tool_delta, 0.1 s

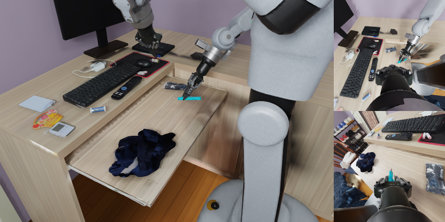R 73 607 946, -55 76 -34, -11 34 93, 24. L -41 396 899, 20 86 46, 92 0 -39, 1. Camera 668, 0 58 81, 100 0 0

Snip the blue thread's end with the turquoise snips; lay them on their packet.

R492519494494500501495 L476500519506498490499
